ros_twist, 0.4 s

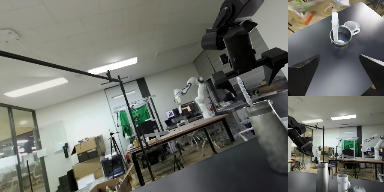R 466 46 291, 58 -27 -77, -44 -90 -2, 86. Camera 19 386 292, 98 -3 20, 4 -94 -34

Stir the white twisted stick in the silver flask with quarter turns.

twist: {linear: {x: 0.034, y: -0.008, z: -0.004}, angular: {x: 0.00, y: 0.00, z: -0.08}}
gripper: {position: 0.084}
